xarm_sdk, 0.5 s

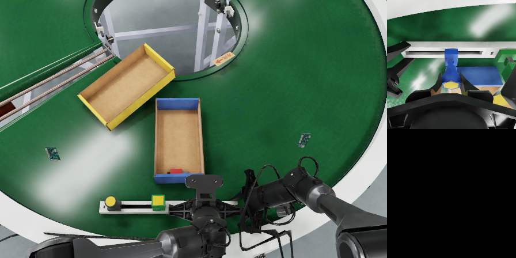R 215 -158 18, 1 55 -84, 100 -1 0, 30. L 213 -65 82, 55 -2 -84, 2 100 -1, 26. Camera -2 2 850, 48 -6 -88, -2 -100 5
right.set_servo_cartesian([214.7, -157.8, 18.0, -179.9, -33.1, 89.1])
right.set_gripper_position(306)
left.set_servo_cartesian([213.1, -64.9, 82.5, -179.4, 33.4, 179.2])
left.set_gripper_position(270)

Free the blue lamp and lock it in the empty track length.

right.set_servo_cartesian([216.5, -154.2, 21.8, -180.4, -34.1, 88.9])
right.set_gripper_position(0)
left.set_servo_cartesian([211.9, -61.4, 78.5, -178.6, 33.1, 180.1])
left.set_gripper_position(0)
